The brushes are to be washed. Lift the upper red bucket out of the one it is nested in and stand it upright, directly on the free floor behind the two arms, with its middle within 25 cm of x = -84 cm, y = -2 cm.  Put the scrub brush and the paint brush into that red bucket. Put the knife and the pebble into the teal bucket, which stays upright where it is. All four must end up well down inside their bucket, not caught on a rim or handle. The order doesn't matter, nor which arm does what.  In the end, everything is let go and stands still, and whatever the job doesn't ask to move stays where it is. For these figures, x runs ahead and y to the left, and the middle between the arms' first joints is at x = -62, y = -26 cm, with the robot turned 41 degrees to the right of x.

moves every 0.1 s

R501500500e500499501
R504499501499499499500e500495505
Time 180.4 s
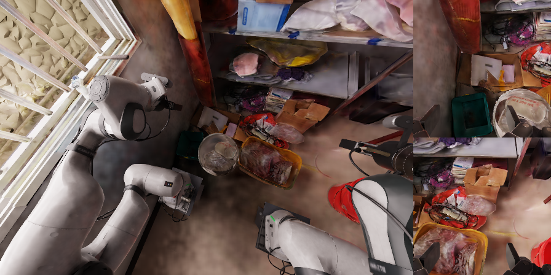C566 R608632287516587547594501466089e546585148 L436633350515588544592503462089e402585202

R510497503498497498500e500489510
R517495505496496496500e501481518
R527493508494494495500e501472528
R537492512491492493500e503463539
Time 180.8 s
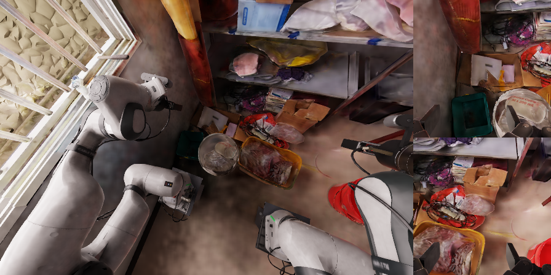C566 R610631288516587546595498470089e546583151 L436633350515588544592503462089e402585202

R545492515489490492500e506456549
R553493519487489491500e510451559
R560496522486487491500e515449568
R567499525484485491500e520449576
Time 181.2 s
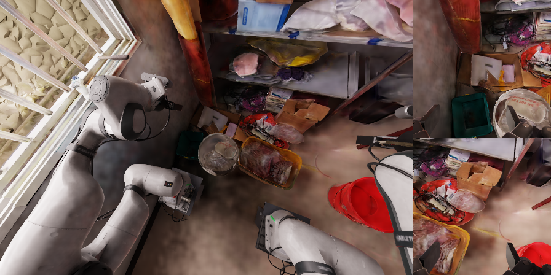C566 R620629291519590540597489480089e547574160 L436633350515588544592503462089e402585202

R573504527483484491500e526451583
R579509528481482491500e533456589
R584515529481480492500e540462594
R589522529480479493500e547469597
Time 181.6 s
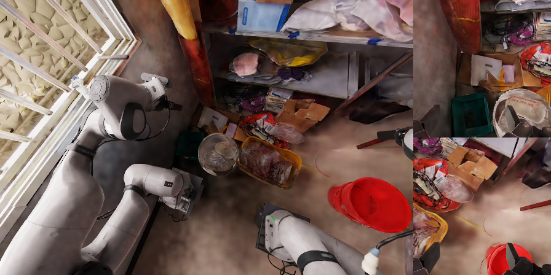C566 R642632296520594528598478502089e555562183 L436633350515588544592503462089e402585202

R593530528479478494500e554478599
R596539526479476495500e561488599
R598548523479475497500e568499598
R600557519479474498500e573510594
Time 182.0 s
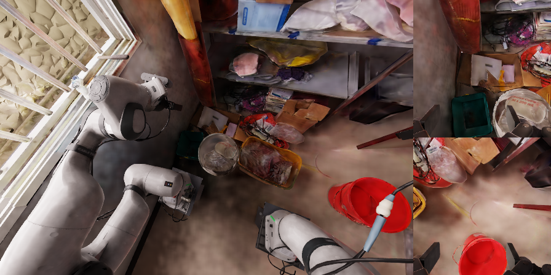C566 R666644301519597514593477528089e570558207 L436633350515588544592503462089e402585202

R600565515480473500500e577521589
R598573510481472501500e580533582
R595581505482472503500e582543574
R590587499484472504500e582552565
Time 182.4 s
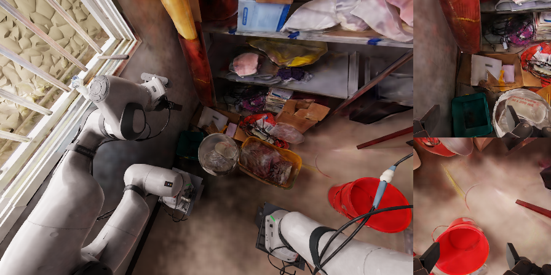C566 R691666300515599500582487555089e590565229 L436633350515588544592503462089e402585202

R585593493485472506500e581561556
R578597488486472507500e578567547
R571599484488472508500e574573538
R564600480490473509500e569577529
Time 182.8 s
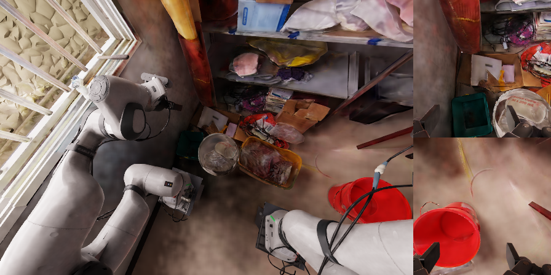C566 R711695292509599489565503576089e610581242 L436633350515588544592503462089e402585202

R556598477491474509500e563578521
R548596475493476509500e556579514
R540591474494477509500e549577508
R534585474496479509500e542574503
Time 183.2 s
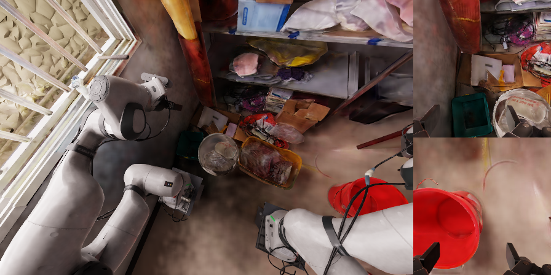C566 R721724281502598481545516588089e625600246 L436633350515588544592503462089e402585202

R528578476497481508500e536570499
R523570478498483508500e530564496
R518560482499485507500e524557494
R515549485500488506500e519548494
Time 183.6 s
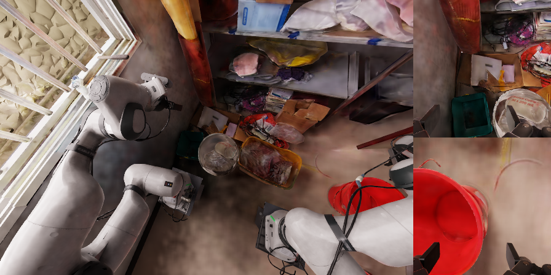C566 R724745272496597478529522593089e633616246 L436633350515588544592503462089e402585202

R513537490500490504500e514539494
R511523496501493503500e510528495
R509512501501495502500e506519496
R508504504501497501500
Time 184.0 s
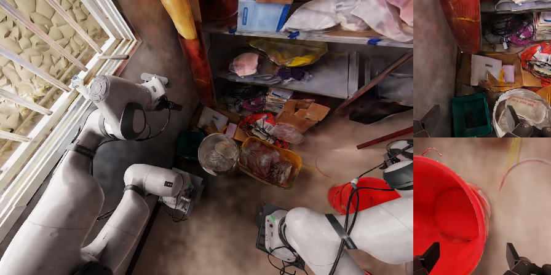C566 R726753269495597477523524594089e635623245 L436633350515588544592503462089e402585202

R507500504
R505500504
R504500503
R503501502
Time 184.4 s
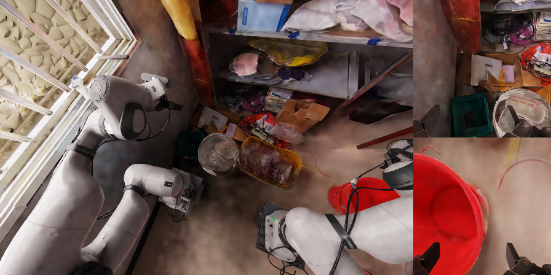C566 R727753270496597477522523595089e636624245 L436633350515588544592503462089e402585202

R503501501
R502501500
R502501500
hold
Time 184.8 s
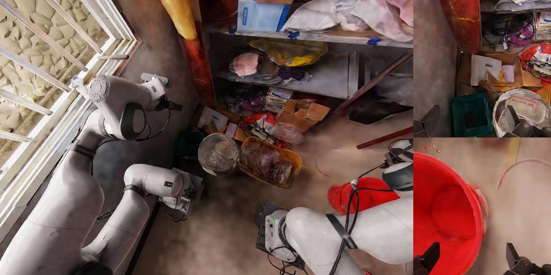C566 R727753270495597478521523595089e636625244 L436633350515588544592503462089e402585202

hold
hold
hold
hold
hold
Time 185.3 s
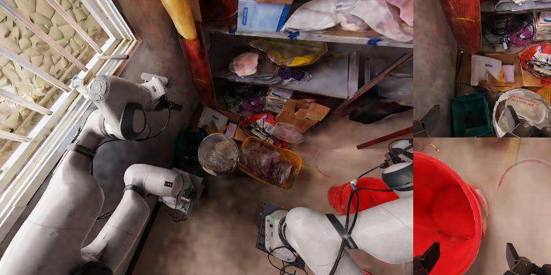C566 R727753270495597478521523595089e636626244 L436633350515588544592503462089e402585202

R498514497500500500476
R498529495500500500476
R498534495500500500479
R501543494500500499475
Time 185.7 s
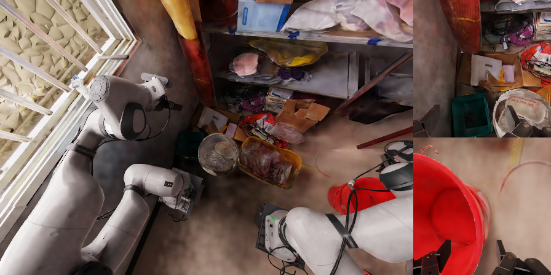C566 R725759269493597476520525595064e637629244 L436633350515588544592503462089e402585202

R504547494501500498485
R506543496502500497486
R507544495502500497500
R507545495502500497500
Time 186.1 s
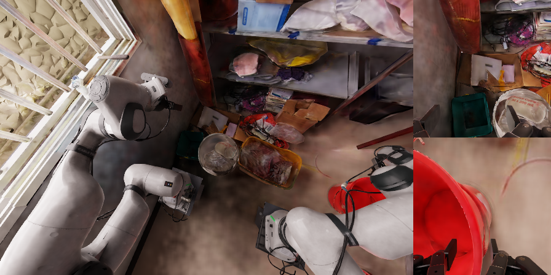C566 R724772266492597476520525595050e638638243 L436633350515588544592503462089e402585202

R508532498502500497460
R509521501502500497460
R509509503502500497460
R509502504502500497464
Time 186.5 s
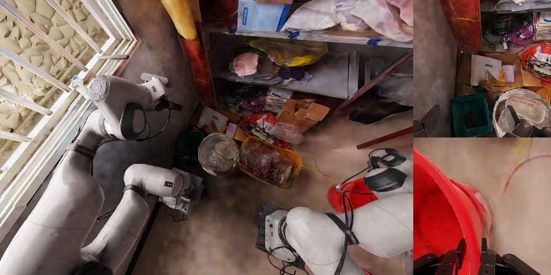C566 R724778265493597476521525595020e638645243 L436633350515588544592503462089e402585202

R508500504502500497474
R507501503502500497485
R505502503501500498494
R504502503501500498494
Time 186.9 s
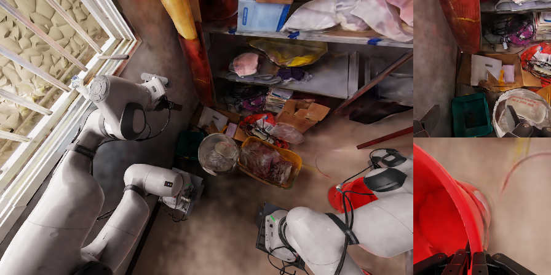C566 R725778265494597477521524595005e638645242 L436633350515588544592503462089e402585202

R503502502501500498494
R503502502
R502502501
R501502501
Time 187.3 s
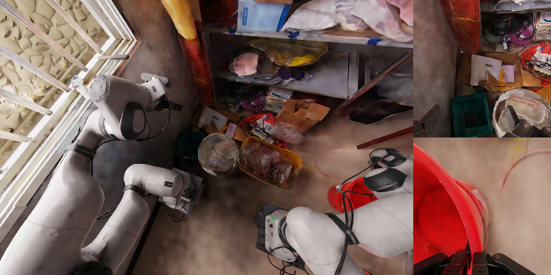C566 R726778266495597477521523595006e638645242 L436633350515588544592503462089e402585202

R501502501
R501491501
R501480501
R500458500
R497437499
R492420496
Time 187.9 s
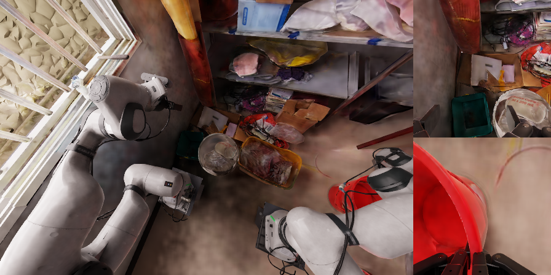C566 R730771268499598480522520596005e638640243 L436633350515588544592503462089e402585202

R487431494498500504494
R482426492497500505494
R478424490496500506494
R475418490496500506494
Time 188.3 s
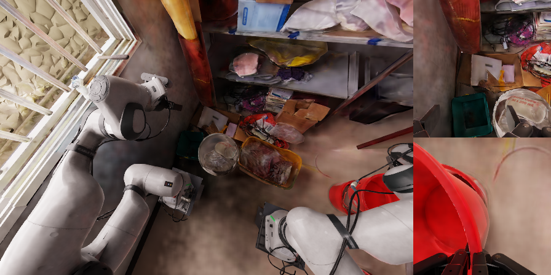C566 R733756269501598481523518596005e638628242 L436633350515588544592503462089e402585202

R474433489496500507494
R472429488495499507494
R472426487495499507494
R473419487495499507494
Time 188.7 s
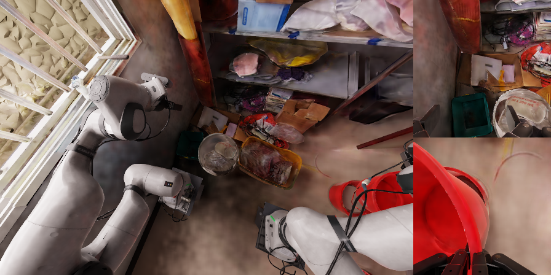C566 R733739269501598482523518596005e635615242 L436633350515588544592503462089e402585202

R473434486495499507494
R473431485495500506494
R473428485495500506494
R474421485495500506494
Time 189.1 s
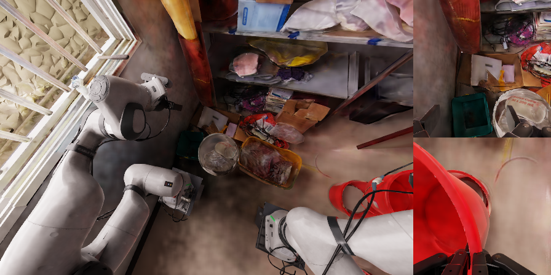C566 R733720269500598482523518596005e631604240 L436633350515588544592503462089e402585202

R474435486495499506494
R474431486495499506494
R474429485495499506494
R475444485495499506494
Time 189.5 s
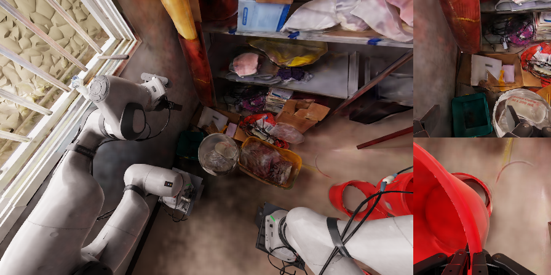C566 R732703269500598482522518596005e627597238 L436633350515588544592503462089e402585202

R476459485495499505494
R477475486495500505494
R477486486495500506494
R477490486494500506494
